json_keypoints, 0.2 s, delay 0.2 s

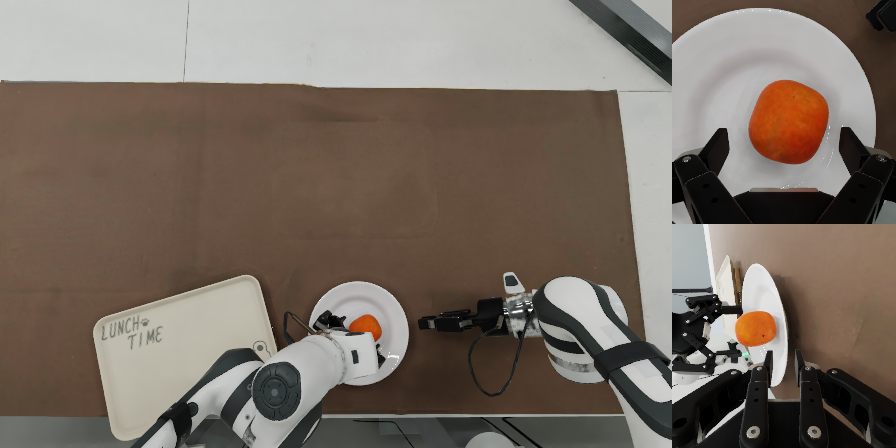R 358 -212 60, -13 86 -50, 7 -49 -87, 27. L 336 -67 63, 8 -39 -92, -60 -75 27, 88. Camera 448 0 872, 16 -2 -99, 0 -100 2
{"right": {"points": [374.4, -315.3, 119.5, 356.6, -201.0, 80.1, 359.7, -223.9, 39.7]}, "left": {"points": [326.8, -20.4, 173.4, 303.9, -107.8, 77.8, 368.9, -26.7, 48.9]}}

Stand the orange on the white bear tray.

{"right": {"points": [374.5, -315.3, 119.5, 356.7, -201.0, 80.0, 359.8, -223.9, 39.7]}, "left": {"points": [332.8, -31.9, 155.7, 308.1, -120.8, 62.1, 372.3, -40.5, 30.6]}}
